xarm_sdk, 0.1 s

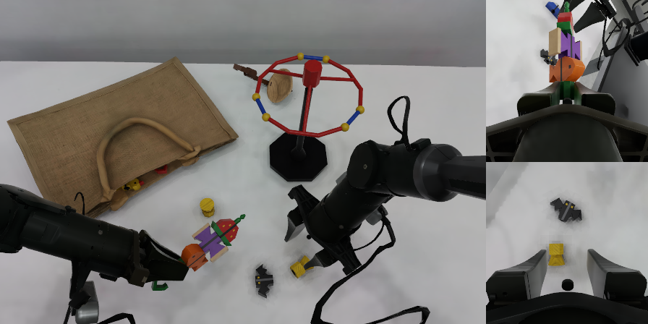R 238 -74 82, -11 34 -93, 82 56 11, 44. L 182 115 143, -6 -79 -61, -64 -44 63, 17. Camera 4 1 698, 54 4 -84, 3 -100 -2
right.set_servo_cartesian([237.6, -73.6, 81.5, 173.1, -20.0, 126.5])
right.set_gripper_position(379)
left.set_servo_cartesian([181.5, 114.9, 142.8, 134.0, -28.6, -28.9])
left.set_gripper_position(149)

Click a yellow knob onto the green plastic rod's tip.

right.set_servo_cartesian([230.1, -78.4, 70.5, 176.3, -20.0, 125.5])
right.set_gripper_position(377)
left.set_servo_cartesian([181.4, 115.1, 142.8, 134.0, -28.6, -28.9])
left.set_gripper_position(5)
